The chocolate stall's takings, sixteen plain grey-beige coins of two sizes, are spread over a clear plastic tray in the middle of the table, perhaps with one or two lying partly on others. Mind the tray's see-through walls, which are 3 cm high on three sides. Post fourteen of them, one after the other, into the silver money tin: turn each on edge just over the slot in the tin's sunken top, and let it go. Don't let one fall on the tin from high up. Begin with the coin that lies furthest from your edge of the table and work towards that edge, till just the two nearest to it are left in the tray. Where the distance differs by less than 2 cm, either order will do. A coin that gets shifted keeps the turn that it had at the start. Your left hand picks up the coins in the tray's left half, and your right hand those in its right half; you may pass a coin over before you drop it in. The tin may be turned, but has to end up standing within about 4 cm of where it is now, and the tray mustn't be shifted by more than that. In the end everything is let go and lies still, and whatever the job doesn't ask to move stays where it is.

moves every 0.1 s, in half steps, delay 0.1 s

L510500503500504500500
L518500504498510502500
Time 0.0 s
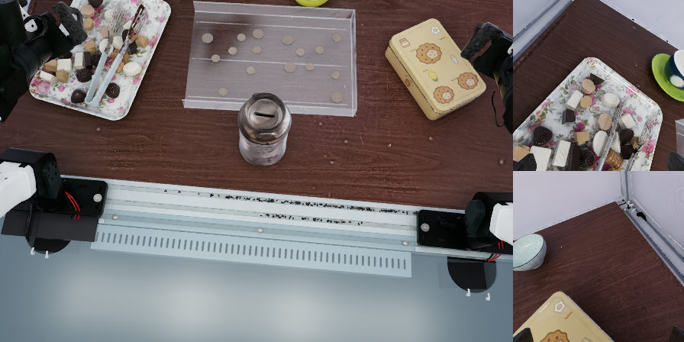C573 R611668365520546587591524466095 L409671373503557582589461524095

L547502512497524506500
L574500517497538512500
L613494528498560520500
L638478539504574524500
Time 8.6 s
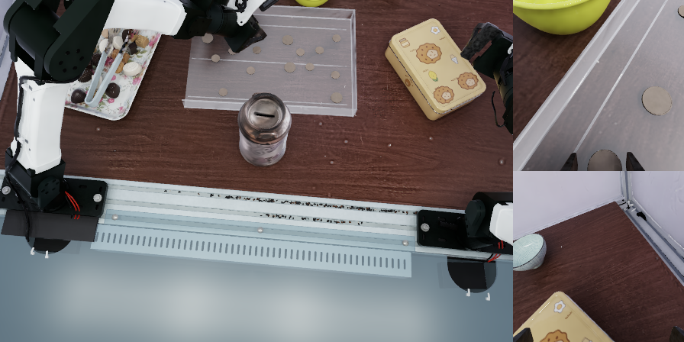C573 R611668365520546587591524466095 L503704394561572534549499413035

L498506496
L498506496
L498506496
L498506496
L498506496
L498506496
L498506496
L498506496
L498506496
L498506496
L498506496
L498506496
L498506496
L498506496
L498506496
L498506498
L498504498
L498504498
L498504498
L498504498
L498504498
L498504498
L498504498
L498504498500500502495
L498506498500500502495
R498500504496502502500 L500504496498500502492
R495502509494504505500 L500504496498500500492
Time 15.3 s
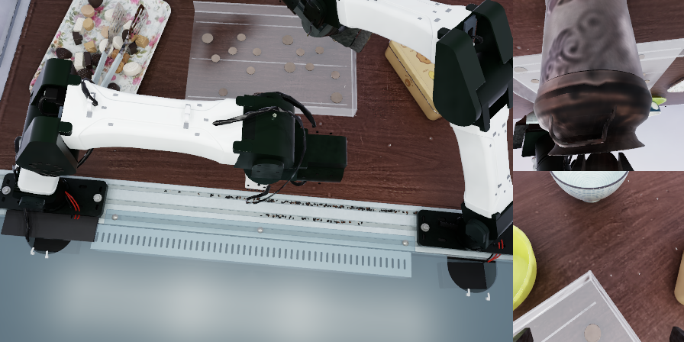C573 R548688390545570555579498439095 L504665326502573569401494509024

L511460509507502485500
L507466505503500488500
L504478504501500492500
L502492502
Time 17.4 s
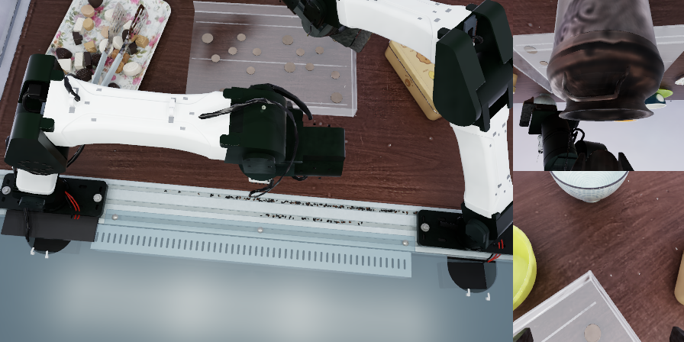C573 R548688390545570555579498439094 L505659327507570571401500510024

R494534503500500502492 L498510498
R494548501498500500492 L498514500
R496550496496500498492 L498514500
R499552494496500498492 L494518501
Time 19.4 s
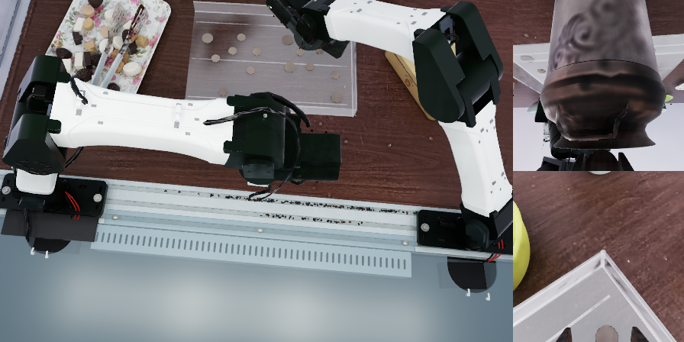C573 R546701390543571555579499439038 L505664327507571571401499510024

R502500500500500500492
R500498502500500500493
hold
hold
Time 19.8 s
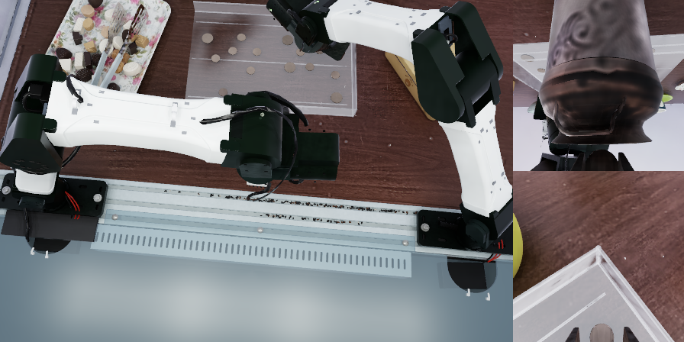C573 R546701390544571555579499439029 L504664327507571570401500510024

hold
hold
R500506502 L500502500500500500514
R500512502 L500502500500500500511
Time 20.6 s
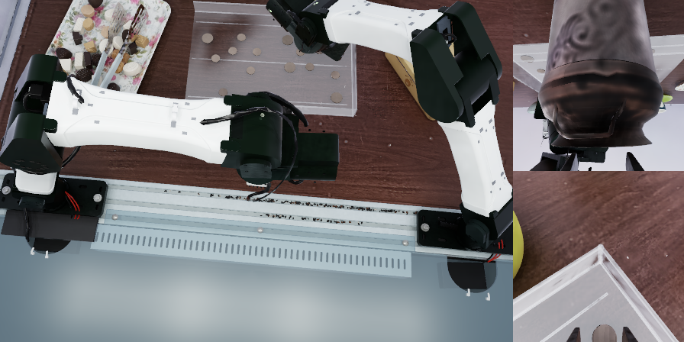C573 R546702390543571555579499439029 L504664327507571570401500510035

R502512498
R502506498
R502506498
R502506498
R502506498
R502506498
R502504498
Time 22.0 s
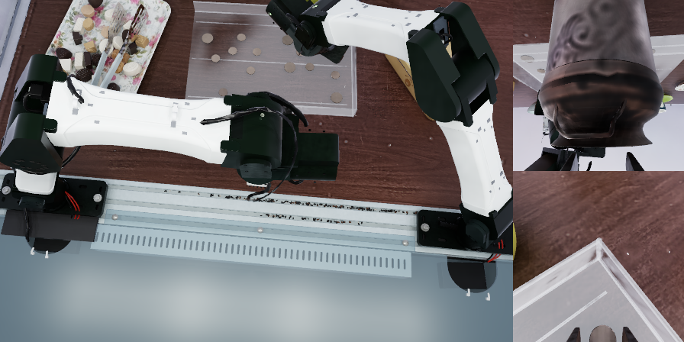C573 R546704390544571555579499439029 L504664327507571570401500510035

R502502502
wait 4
R502506502
R504510502
R504508502
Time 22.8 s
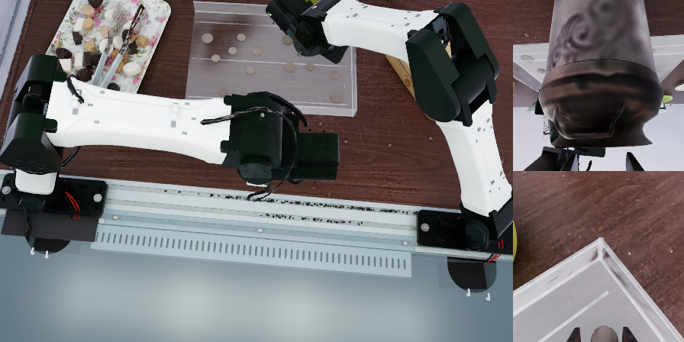C573 R546704391543571556579499439029 L504664327507571570401500510035

R504506500
R504506500
R504506500
R504506500
R504506500
R504506498
R504506498
R502506498
R502506498
R502506498
R502506498
R500506498
R500506498
R500506498
R500504498
R500504498498500500495 L496490498
R502504498498500500495 L492480497
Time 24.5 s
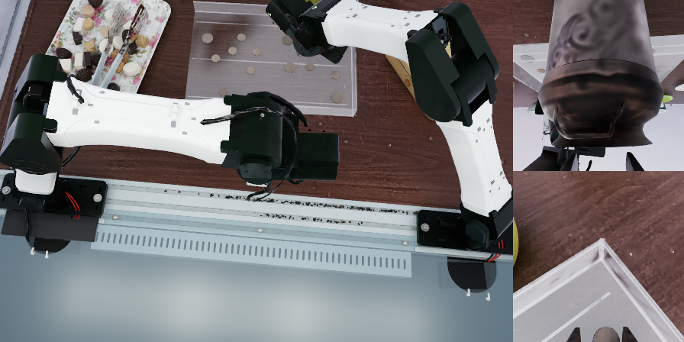C573 R545704391543571556579500439028 L504664327507571570401500510035

R502502496498500498492 L473460492498498496500
R502502496498500498492 L453442490493496493500
R502492496498500498492 L427434495480480476500
R502480496498500500492 L403440499466466463500
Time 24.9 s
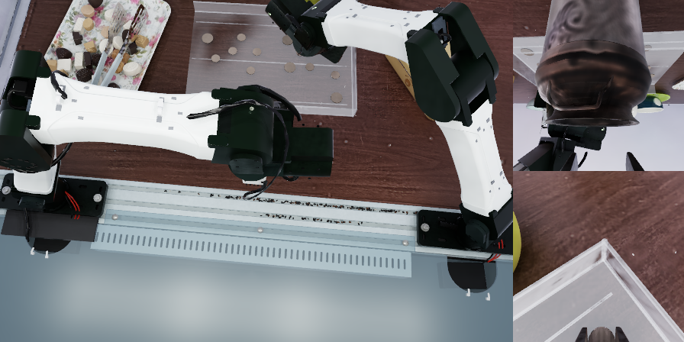C573 R545704391543570557579501439018 L500657327510572569401507508035

R495450488493490493492 L397468514451446450500
R490420481489482487495 L400492525442428441500
R481382466477458470495 L421518539436414434500
R468346455470438461506 L443534539433408430500
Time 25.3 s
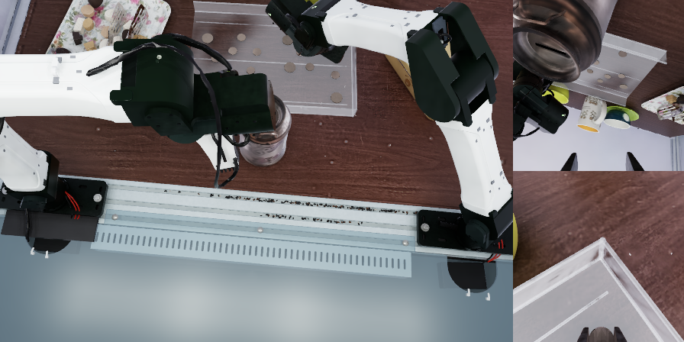C573 R546704388545572553582490444017 L481651331513583555408531475035

R451316452467416451500 L474542543435406424500
R442294455469404449500 L492544547436406420500
R444298455469396445500 L509548557440406417500
R451316452466394437500 L522550566442406415500
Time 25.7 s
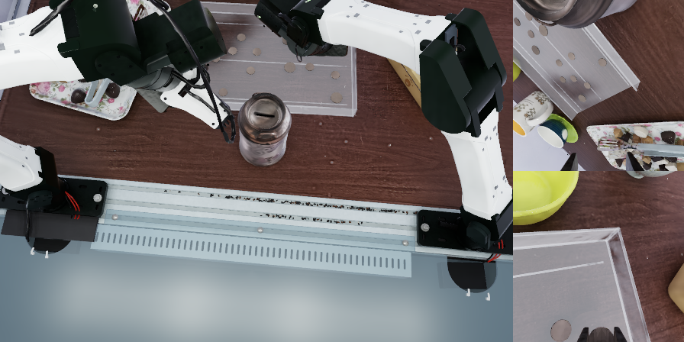C573 R539687380541573554590459488017 L471658340519590538446542427035

R457336448465392431500 L542554580446410411500
R457346446465390431500 L555556593449412408500
R458352442467390431500 L570558606453422410500
R460350441469390431500 L583554615460430411500
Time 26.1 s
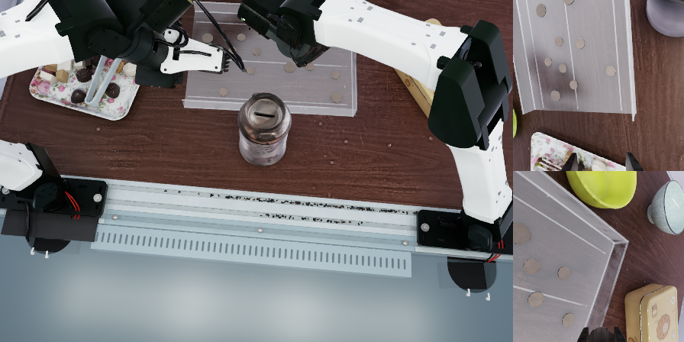C573 R532675371537573557562435544017 L469670353534589530502531405035

R460352441474390432500 L595556618467446421500
R462358439476390432500 L597562616469458431500
R464364437478390434500 L594556606479472442500
R464370439480392436500 L588546600485478449500
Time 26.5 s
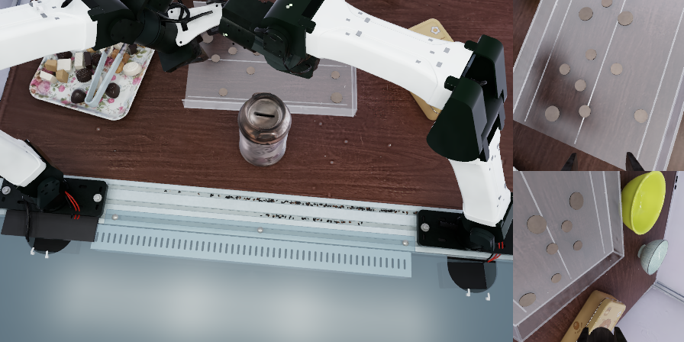C573 R525665362532574559504436577017 L477682368550582528535510407035

R466376439484398439500 L580540587492486459500
R468380441486400441500 L576534583495492466500
R471390442491406445500 L572526580502496474500
R473398444493410448500 L569518578506498477500
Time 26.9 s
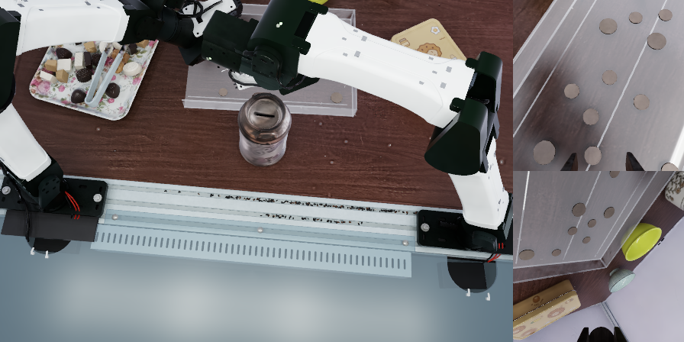C573 R518659352526574562447457573017 L484693378556578527543500410035

R473406444496416454500 L561516569506500481500
R473410446498420458500 L554522559504500484500
R471416446503426466500 L545524552505500486500
R471422444503432470500 L540524546505502487500
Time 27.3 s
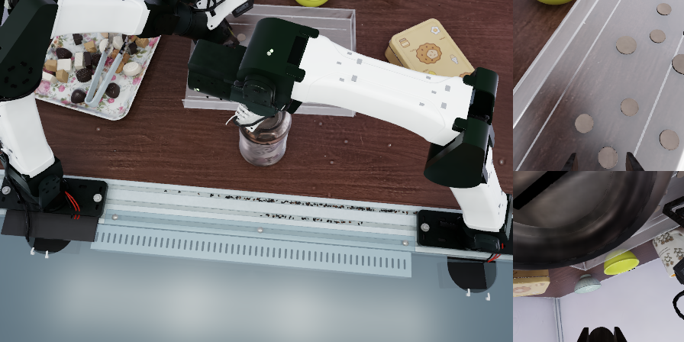C573 R512657342521574564414483547017 L490697385558576528544499410035

R471434442506440479500 L536520539505502487500
R471442442509448487500 L533516535505502487500
R475452450510462497500 L529510531505502487500
R480460458513474507500 L526506526503502490500
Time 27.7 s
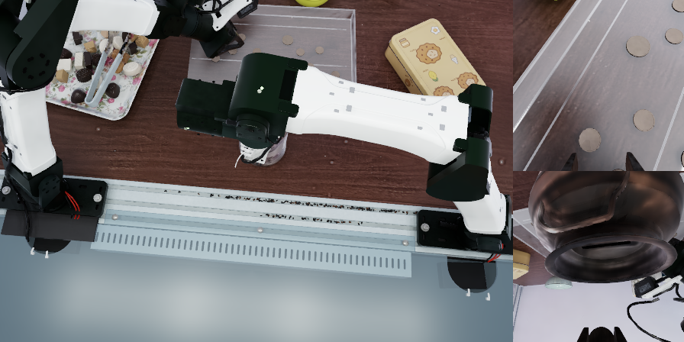C573 R506658332515574566402500522017 L491702387559576528544499410035

R483462471513484515500 L524500524503502490500
R488462481514488519500 L522496524503502490500
R489454489514492523500 L522496522503502490500
R491448495514494525500 L522498520503502490500
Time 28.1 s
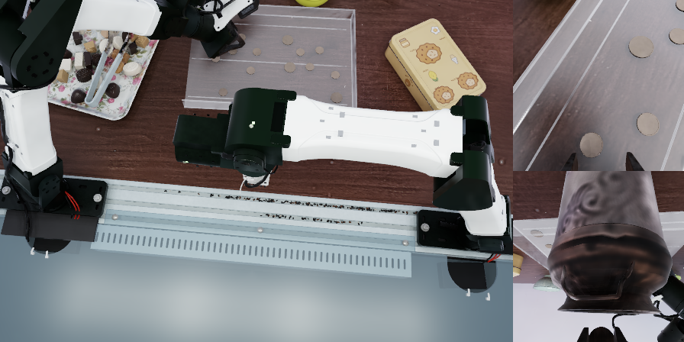C573 R505664327512574566401504514017 L492702387559576529544500410035

R490444499514496525500 L522498520503502490500
R492446503514498523500 L518498516503502492500
R492446505514498523500 L511498511501502494500
R495448507512498521500 L507496505
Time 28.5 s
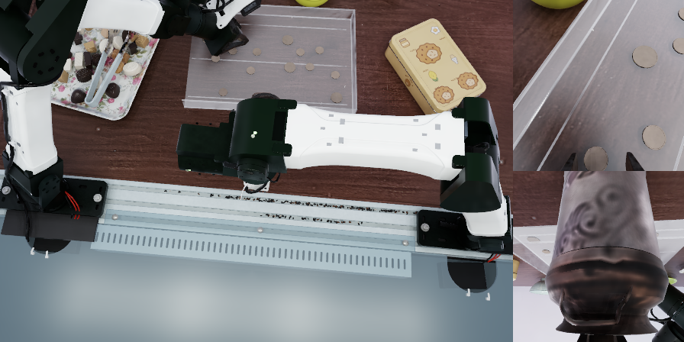C573 R504666326511574567401502513017 L494702390562573529543499410035

R495446507512498521500 L504496502
R494444505512500521500
R496444504512500519500
R496444504510500519500 L498504498
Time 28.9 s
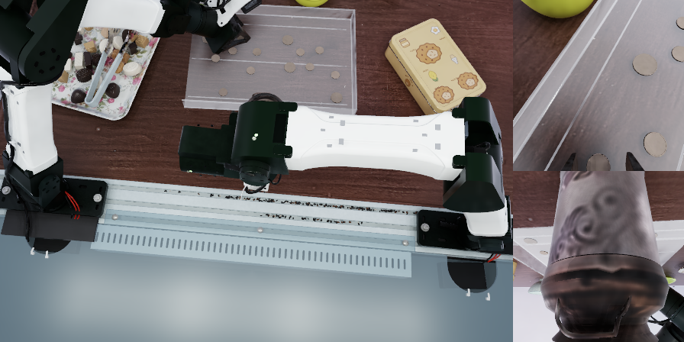C573 R504667326510573568401501513017 L495701390563572529543499410035

R498444502510500519500 L498504498
R498444502510500519500 L498504498
R498444502510500517500
R496444502510500517500 L498504498
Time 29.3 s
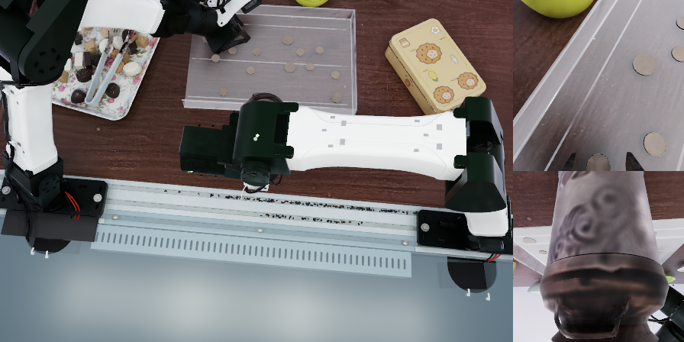C573 R504666326508573568401499513017 L495701390563572529543499410035

R498452502507500513500 L498504498
R498468504507500509500 L498502498
R496484504505500506500
R494496503
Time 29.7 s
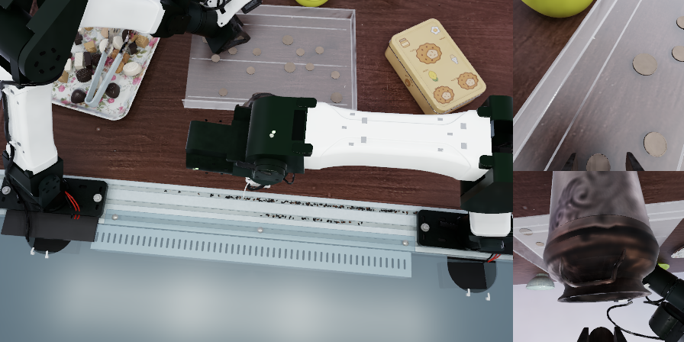C573 R505659327504571571401494512017 L495702390563572529543499410035

R494502503
R496502500
R496504500
R498504500
R498504500
hold
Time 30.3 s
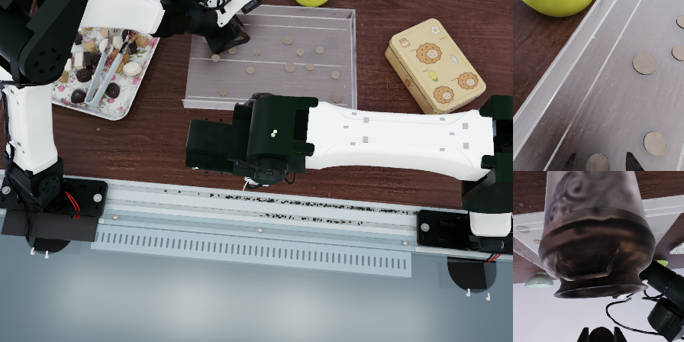C573 R504659327503570571401493512017 L495702390563572529543499410035

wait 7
R500504500 L498510502
R498504500 L496520504
R498506500 L495526507
R498506500 L495524507
R498508502 L496514504
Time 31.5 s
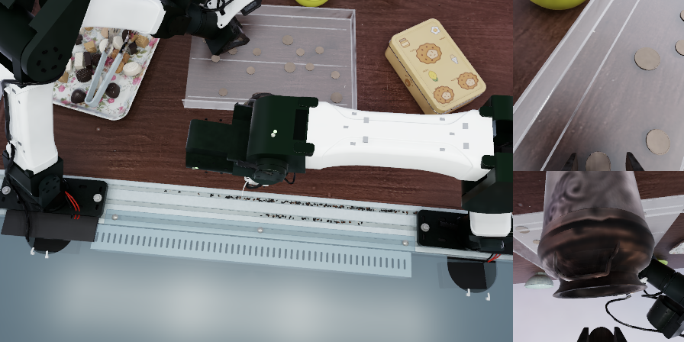C573 R504659327503570571401492512017 L494704390562573528543498410035

R498512502 L498506502
R498516504 L498506500
R499520506 L498506500
R501524506 L498506500
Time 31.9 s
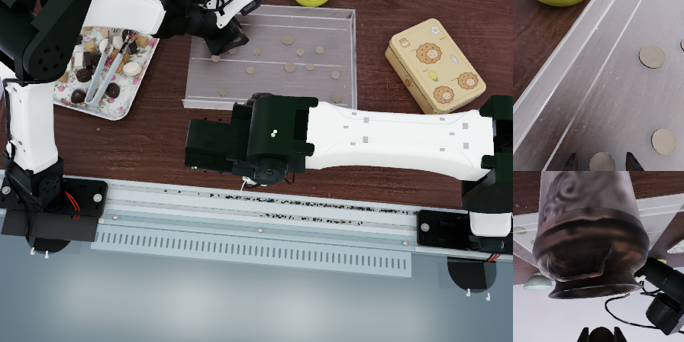C573 R503659327502570571401490512017 L494704391562573529544498410035

R503528508 L498506500
R507528505497500492500 L498508498
R509528505497500492500 L498508496
R509526505497500492500 L499506494
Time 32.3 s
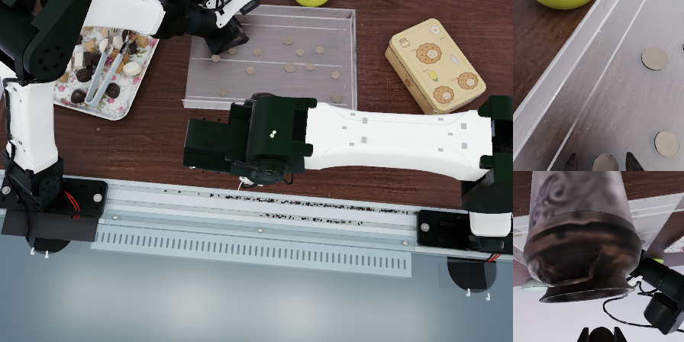C573 R502660327501570571401489511017 L494704391563572530544499410035

R511524505497502492500 L499504494
R511522505497502492500 L499504494
R511522505497502492500 L499504494
R510520503497502492500 L498504496
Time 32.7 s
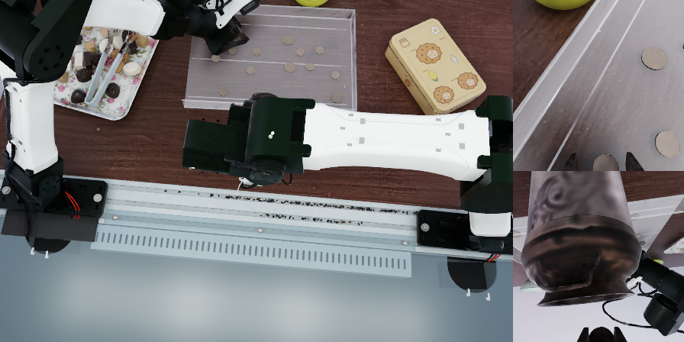C573 R502661327501570571401490512017 L494704391563572530543499410035

R508514503 L500504496
R506508499 L498504496
R504502498 L498504496
R504500498 L500504496
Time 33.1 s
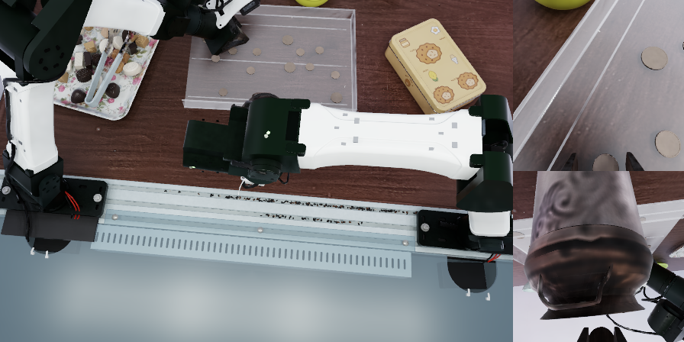C573 R503663328504570571401493512017 L494704391563572530543499410035

L498504496
L498504496
L498504496
L500504496
L498504496
L498504496
L498504496
L498504496
L498504496
L498504496
L498504496
L498504498
L498504498
L500504496
L500504498
L500504498
R500498500500500502518 L498504498498498500495
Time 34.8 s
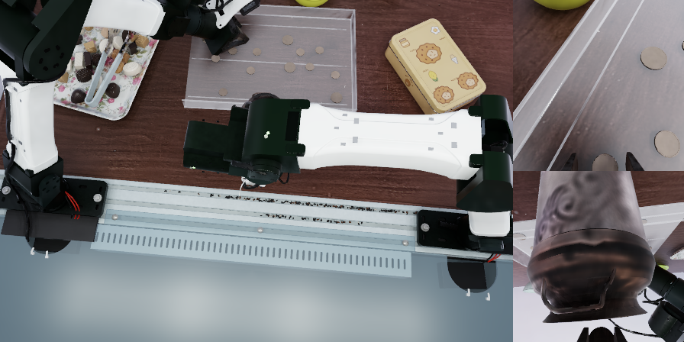C573 R503663328504571571401493512017 L494704391563572529543499410035

R500498500500500502518 L500506498498498500495
R500498500500500502514 L500504498498498502492
L498502498500500502492
L498502498500498502492
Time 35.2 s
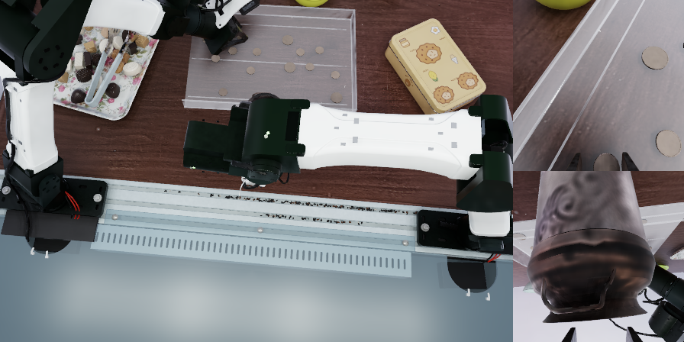C573 R503663328504571571401493512035 L494704391563572530544499410025

L498502500500498500492
L498502498500498502492
L498502498500500502492
R500496500 L498502498500500502492
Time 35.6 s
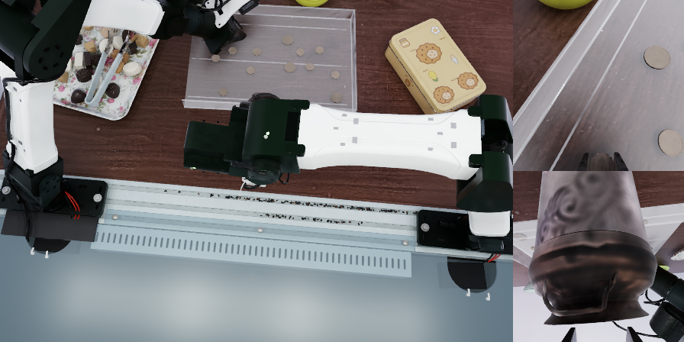C573 R503664328504571571401494512035 L493704392563572530544499410017

R498494500 L498504498498500502492
R498496500 L498502498498498502495
L498502498500498500506
hold
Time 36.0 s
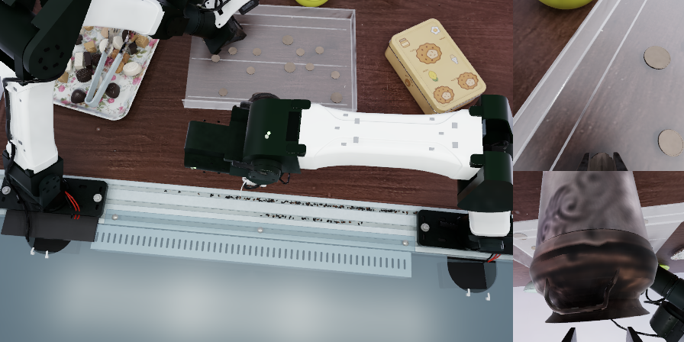C573 R503663328504571571401493512035 L493704392563572530544499410017

R504488500
R508478499
R530452501500502502500 L498492496
R551432505498506504500 L496482496
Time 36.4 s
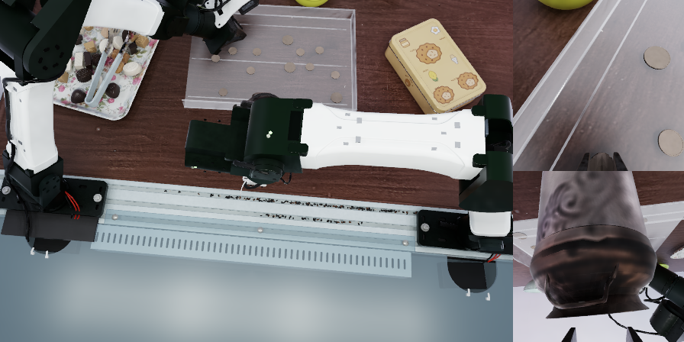C573 R504661328503571571401492512035 L493704392563571530544499410017

R590422516494520517500 L490454483501502506500
R621422525488534527500 L485428473505504512500
R644450539480558546500 L475392446517516527500
R649476544473574559500 L474358432532528537500
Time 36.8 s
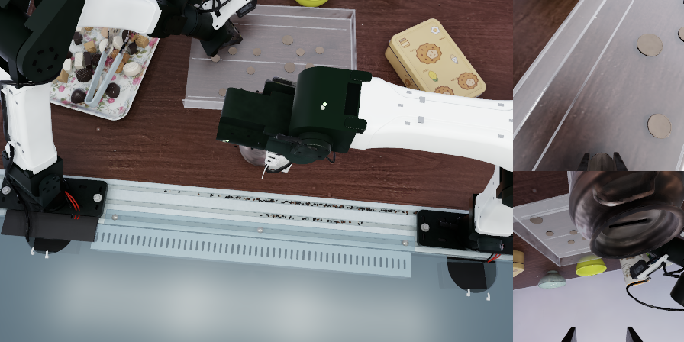C573 R520647332502573568405480525035 L489703386557578525543497410017

R631512550470588569500 L479330422549548550500
R605534552469594579500 L476322416558562561500
R571550556474598587500 L478334418563574570500
R550558560476600593500 L478350418564584578500
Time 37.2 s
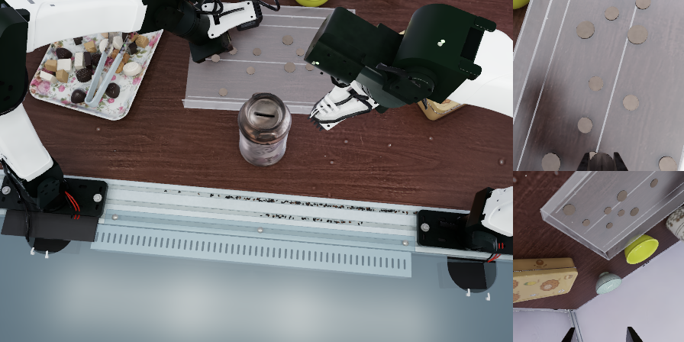C573 R546648341506583556438459567035 L487683370541588525513521403017

R524562568479600598500 L477370422562590581500
R507564578484598604500 L477380426560592583500
R482570590484596608500 L484388435557592577500
R463574602486592614500 L491394443555592573500
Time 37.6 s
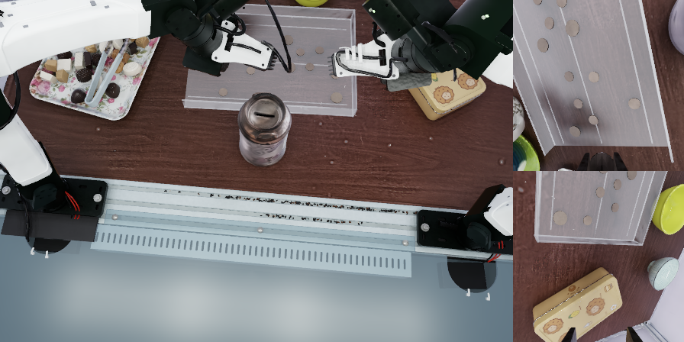C573 R557659351497588548500452588035 L487669354519593531457536417017

R432578613488582614500 L500408452552588567500
R413582619490572611500 L506426459550584566500
R389584619491554601500 L515434464548578560500
R378584616490540591500 L523434468545574554500
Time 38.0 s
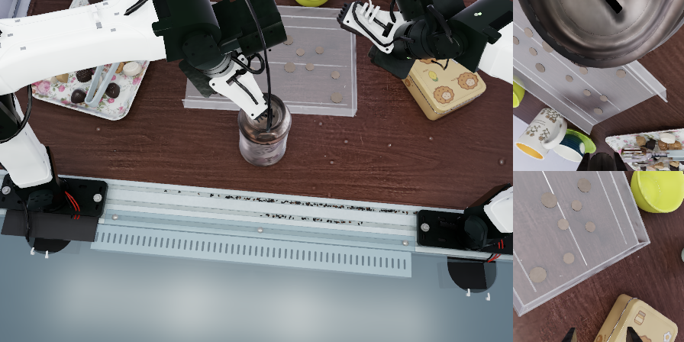C573 R551675366474584548557473578035 L489660342503590544413524457017

R377572606493526577500 L531436471542568546500
R379560598496518567500 L536438473542564540500
R387552583499510552500 L542448472537558535500
R393542576502504542500 L548452471535552529500
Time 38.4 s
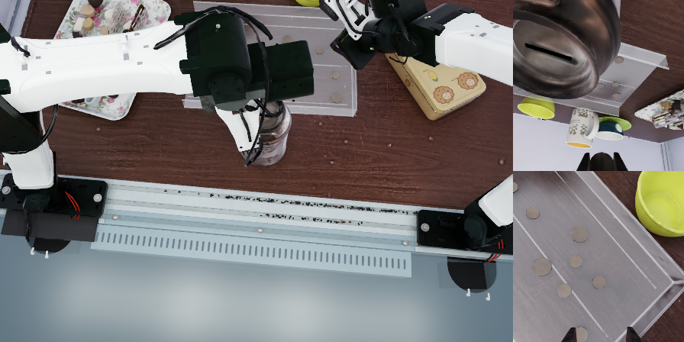C573 R539687376460579546568492572035 L493657335499584554401508486017

R398528572505498532500 L554464473528542518500
R400518570508494525500 L556472475523532508500
R405518557510492519500 L548484481518522498500
R410524545507490515500 L547490488515516493500
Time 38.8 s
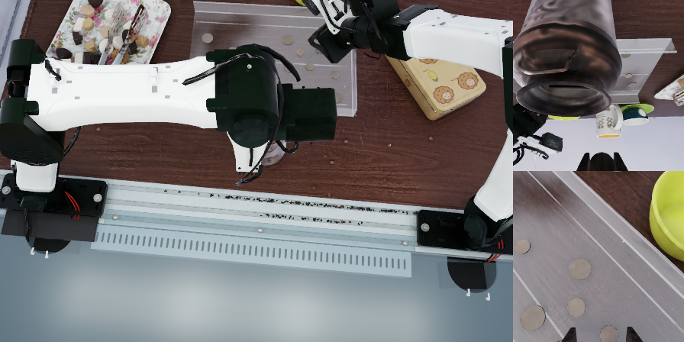C573 R530694384454576547570498572035 L499658328499580560400496504017

R423530533505492514500 L538490494513512489500
R433530530505492512500 L536492499511508487500
R442526525505494512500 L530498501511506487500
R448524521505494510500 L528500503511506487500
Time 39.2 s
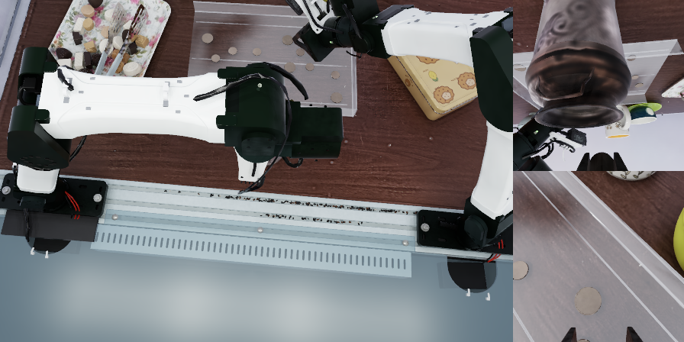C573 R524699387453575546568498573035 L501660327500579561400495508017

R453516516505494510500 L527502506509504487500
R457512514505494510500 L529498505509504485500
R463506515505496510500 L529492507508504481500
R463502513505496510500 L529494507508504483500
